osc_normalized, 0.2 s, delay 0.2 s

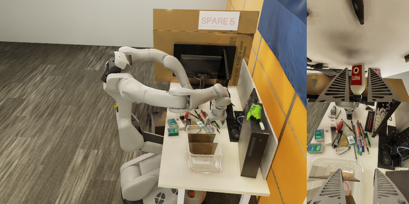R 268 -176 185, 15 40 -90, 98 -15 9, 94. L 330 358 26, 22 78 -59, -97 24 -5, 55. Base. Camera -365 -1378 1245, 17 81 -56, 98 -20 0

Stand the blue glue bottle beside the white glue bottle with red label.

[0.000, 0.000, 0.000, 0.000, 0.000, 0.000, -0.58, -0.040, -0.184, 0.134, -0.144, 0.009, 0.029, 0.05, 0.000, 0.000, 0.000]
